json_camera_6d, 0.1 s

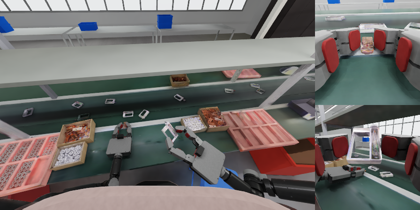R 67 143 542, -78 -55 29, 60 -56 57, 33. L -269 154 858, -12 -58 81, 99 -5 12, 20. Base. Camera 751, 1 -69 -73
{"right": {"position": [0.067, 0.143, 0.542], "rotation": [0.153, -0.615, -0.773, 0.603, -0.562, 0.566], "gripper": 0.033}, "left": {"position": [-0.269, 0.154, 0.858], "rotation": [0.030, -0.815, -0.578, 0.992, -0.047, 0.117], "gripper": 0.020}, "base": [0.000, 0.000, 0.000]}

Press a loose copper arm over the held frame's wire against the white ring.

{"right": {"position": [0.067, 0.143, 0.542], "rotation": [0.153, -0.615, -0.774, 0.603, -0.562, 0.566], "gripper": 0.024}, "left": {"position": [-0.270, 0.151, 0.860], "rotation": [0.019, -0.820, -0.572, 0.991, -0.058, 0.117], "gripper": 0.020}, "base": [0.000, 0.000, -0.001]}
